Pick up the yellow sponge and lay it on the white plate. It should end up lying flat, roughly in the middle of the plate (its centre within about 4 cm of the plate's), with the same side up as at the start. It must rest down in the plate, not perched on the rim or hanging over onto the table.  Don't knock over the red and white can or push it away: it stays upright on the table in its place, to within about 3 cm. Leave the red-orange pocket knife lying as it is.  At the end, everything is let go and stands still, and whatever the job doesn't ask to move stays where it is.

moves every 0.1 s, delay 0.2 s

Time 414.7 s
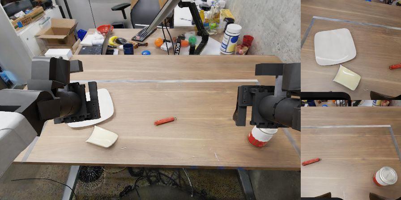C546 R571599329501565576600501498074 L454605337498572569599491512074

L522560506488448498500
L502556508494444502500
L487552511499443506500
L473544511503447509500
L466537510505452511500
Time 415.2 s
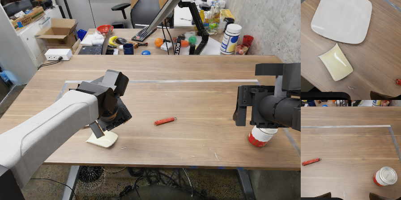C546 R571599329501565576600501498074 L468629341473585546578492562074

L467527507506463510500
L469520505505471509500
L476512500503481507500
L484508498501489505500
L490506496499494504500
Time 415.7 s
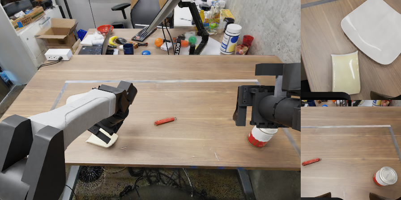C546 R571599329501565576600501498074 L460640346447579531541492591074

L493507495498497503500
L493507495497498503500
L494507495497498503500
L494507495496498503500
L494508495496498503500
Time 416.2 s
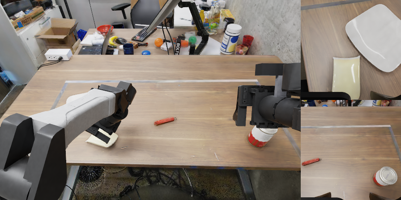C546 R571599329501565576600501498074 L459640346444577530536490593074

L494508495496499503500
L494509494496499503500
L494509494496499503500
L494509494496499503500
L494509494496499503500
L486516496495499504500
L480522499493499504500
L477529501492499504500
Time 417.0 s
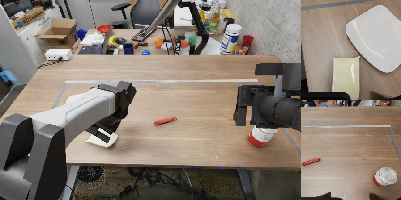C546 R571599329501565576600501498074 L459640346444577530535489593074

L479531503492500503500
L486529502494501503500
L492527501495502502500
L495525499495502502500
L495524498495502502500
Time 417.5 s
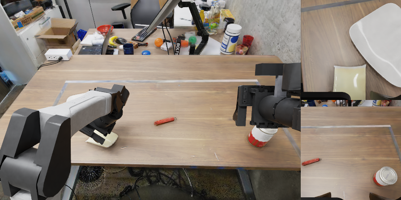C546 R571599329501565576600501498074 L452648348441577523532496595074

L495522497495501502500
L495520497495501501500
L495517497496501501500
L495515496496501501500
L496513496497501501500
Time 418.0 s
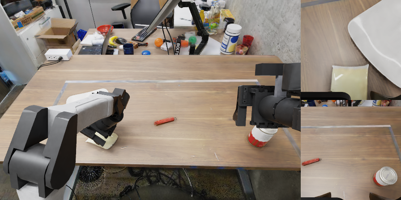C546 R571599329501565576600501498074 L451653349440577522533499594074

L497512496497501501500
L498511495497501501500
L498511495497501501500
L498510494496501501500
L497510494496501501500
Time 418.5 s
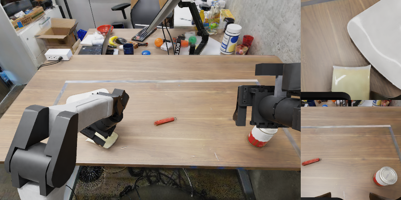C546 R571599329501565576600501498074 L451654349440577522533499594074

L497510494496501501500
L497510494496501501500
L497510494496501501500
L498510494496501501500
L498509494497501501500
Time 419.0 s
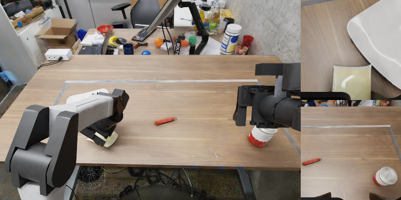C546 R571599329501565576600501498074 L450655349440577522533499594074

L498506495
L498506495
L498506495
L498506495
L498506495
L498506495
L498507495
L498506495
L499506495
L499506495
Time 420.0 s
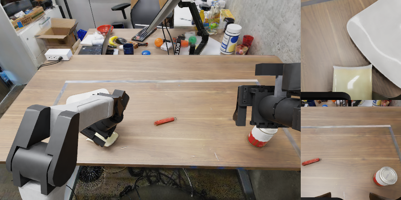C546 R571599329501565576600501498074 L450655349440577522534500594074

L499506495498500500493
L499506495498500500493
L498506495498500500487
L499506495497500500487
L499506494497499500487
L499506495497499499487
L499506495498499499487
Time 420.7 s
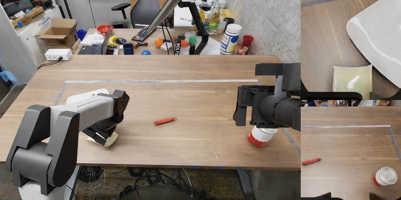C546 R571599329501565576600501498074 L450655349439576522535500594060

L499506495498499499493
L499506495498499499493
L499494496498499499493
L499481496
L497459500498500499490
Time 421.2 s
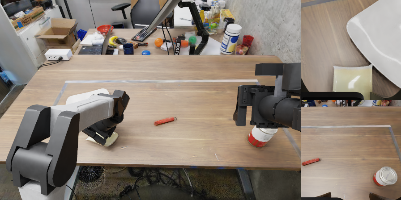C546 R571599329501565576600501498074 L450655349439576522535500594059

L495438505499501499490
L491419523502505498490
L486411533503509498490
L476424547502516498490
L469444555500522499490
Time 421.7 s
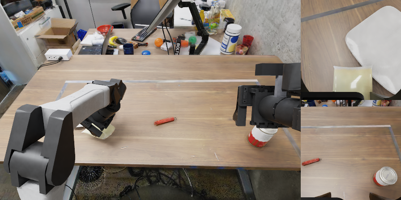C546 R571599329501565576600501498074 L448642353439576521536503593059

L466487559497527500490
L468521561494531501490
L479545552494529500490
L489548548498526499490
L500537537503520499490
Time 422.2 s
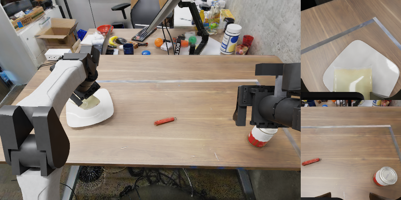C546 R571599329501565576600501498074 L432630376446576535555500584059

L505528528506514499490
L509520523506509499490
L508516521505506498490
L507514519504504498490
L507512515503503498490
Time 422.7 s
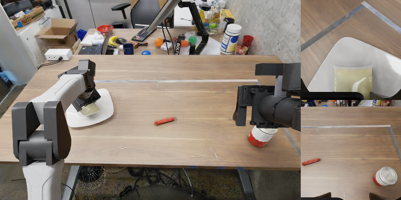C546 R571599329501565576600501498074 L428648384453578541568503573059

L507507514503502499490
L507502513503502499490
L507498513504502499490
L506499512503502499490
L506499510503502499490
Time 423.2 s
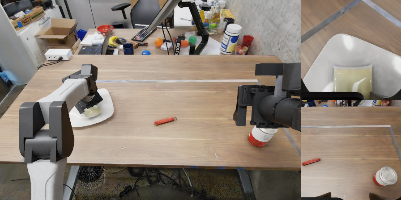C546 R571599329501565576600501498074 L428653386454578542570503572059

L506499510503501499490
L506500509502501498490
L506499508502501498490
L506499508502501498490
L507500507
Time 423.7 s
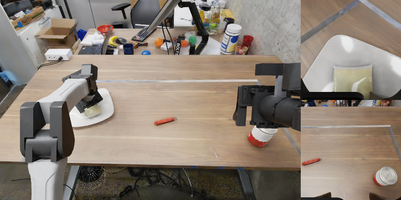C546 R571599329501565576600501498074 L428653387454578543570502572059

L507500507
L507499506
L506500506
L506500506
L507500506
L507500506
L507500507
L506500506
L507500506502501498516
L507500506502501498516
L507500506502501498513
L507500506
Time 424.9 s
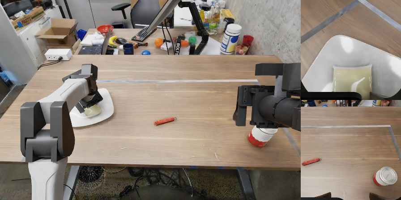C546 R571599329501565576600501498074 L428653387454578543570502572069

L507500506
L506500505
L506485506504501499500
L506469508506501499500
L506452507509501499500
L506434506511501499500
L506418497510501498500
L506404488508501499500
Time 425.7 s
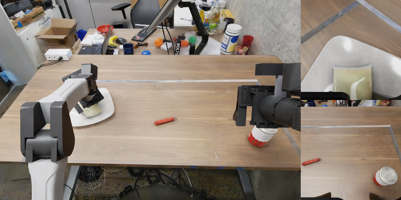C546 R571599329501565576600501498074 L428652387454577543570501572074

L506408476509501499500
L506421465509501499500
L506456463505501499500
L505485473501501499500
L505498490
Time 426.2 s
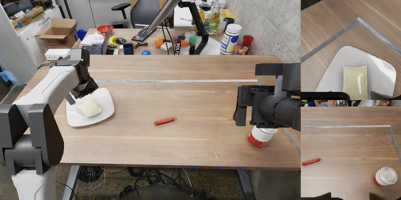C546 R571599329501565576600501498074 L428630380454575548570497571074

L505499498
L505491502503501499500
L505487504504501499500
L505488503504501499500
L505488503504501499500
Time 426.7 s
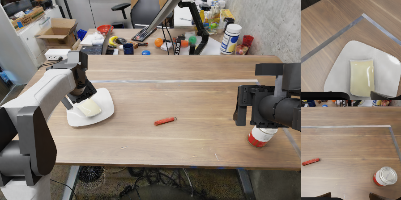C546 R571599329501565576600501498074 L428631375454576546570499571074

L505488503504501499500
L505488502503501499500
L505488501503501499500
L505488501503501499500
L505488501503501499500
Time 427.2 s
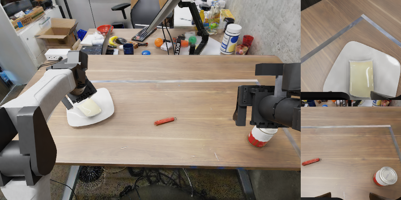C546 R571599329501565576600501498074 L429630375455576547570498571074

L505489501503501499500
L505488501503501499500
L505489501503501499500
L505489501503501499500
L505489501503501499500
L504489501503501499500
L504489501503501499500
L504489501503501499500
L503489501
L503489500
L503488500
L503488500
L503488500
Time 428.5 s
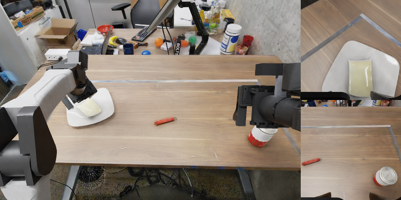C546 R571599329501565576600501498074 L429631375455576547570497571074

L502488500
L503488500
L503488501
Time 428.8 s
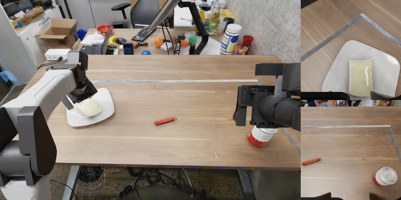C546 R571599329501565576600501498074 L429631375455576547570497571074

done
